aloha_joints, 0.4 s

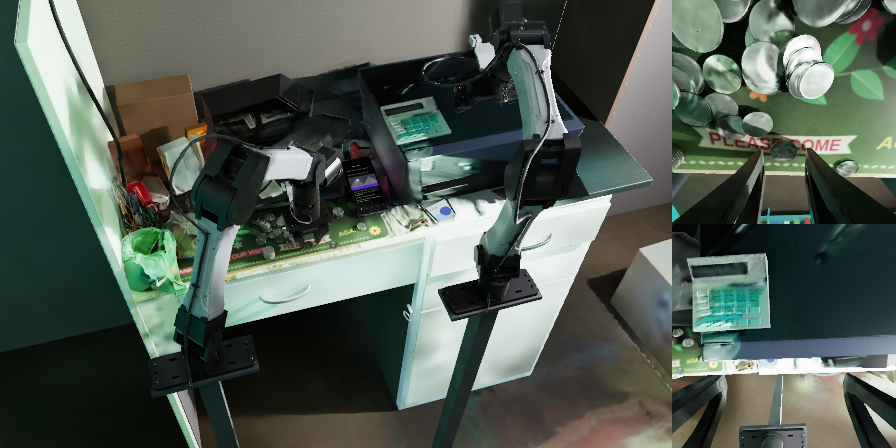R joints -13 77 98 -84 -5 -10, 273 -359 302, 45 -1 -89, -3 -100 0, 98. L joints -49 116 80 -54 0 -53, 243 33 17, 0 0 -100, 7 -100 0, 35. Camera -668 230 1102, 64 -19 -74, -28 -96 0
[-0.850, 2.032, 1.397, -0.941, 0.002, -0.925, 0.35, -0.225, 1.350, 1.706, -1.470, -0.088, -0.178, 1.00]

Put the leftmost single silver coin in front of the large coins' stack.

[-0.850, 2.046, 1.377, -0.915, -0.001, -0.926, 0.30, -0.225, 1.350, 1.706, -1.470, -0.088, -0.178, 1.00]
